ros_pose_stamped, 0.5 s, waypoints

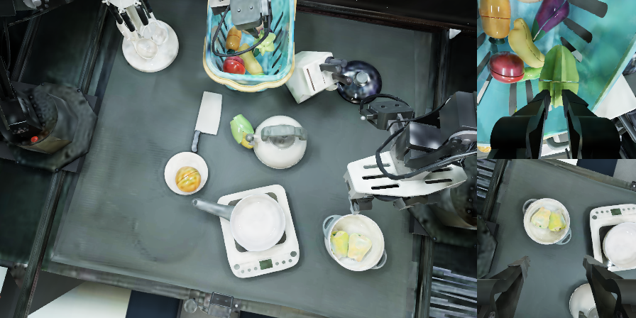R -65 -215 224, -33 -6 -94, -27 96 3, 64. L 261 21 132, -28 -32 -91, 26 -93 24, 12. Camera -114 1 719, 17 3 -99, 18 -98 0
right_pose: {position: {x: -0.0648, y: -0.2145, z: 0.2245}, orientation: {x: 0.138, y: -0.976, z: 0.008, w: 0.169}}
right_gripper: {position: 0.0636}
left_pose: {position: {x: 0.2608, y: 0.0210, z: 0.1318}, orientation: {x: 0.970, y: 0.113, z: -0.160, w: 0.144}}
left_gripper: {position: 0.0115}

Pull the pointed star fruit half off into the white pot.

right_pose: {position: {x: -0.0646, y: -0.2131, z: 0.2155}, orientation: {x: 0.134, y: -0.976, z: 0.025, w: 0.171}}
right_gripper: {position: 0.0642}
left_pose: {position: {x: 0.1985, y: 0.0313, z: 0.2078}, orientation: {x: 0.985, y: 0.099, z: -0.074, w: 0.122}}
left_gripper: {position: 0.0000}
